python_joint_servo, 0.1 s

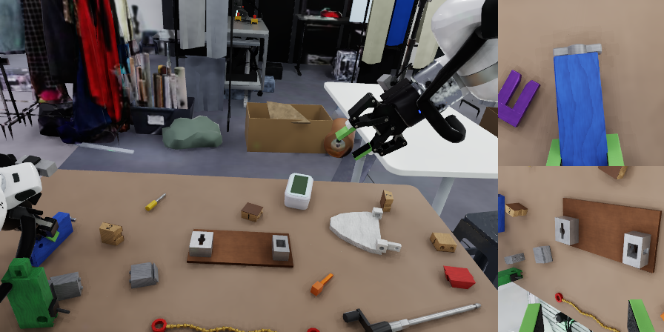R joints 8 -5 -6 -115 49 110 -15, 552 -219 281, 7 71 -70, 4 -71 -71, 60. L joints -44 -11 47 -158 -25 180 44, 501 439 44, 49 -11 -87, -21 -98 1, 29. Camera -115 16 593, 87 -3 -49, -1 -100 6
right.servo_j([0.131, -0.079, -0.097, -2.014, 0.857, 1.926, -0.260])
right.gripper.move(0.060)
left.servo_j([-0.773, -0.197, 0.820, -2.761, -0.444, 3.143, 0.762])
left.gripper.move(0.029)

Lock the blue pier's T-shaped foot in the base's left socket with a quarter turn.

left.servo_j([-0.753, -0.198, 0.800, -2.759, -0.436, 3.137, 0.752])
left.gripper.move(0.000)
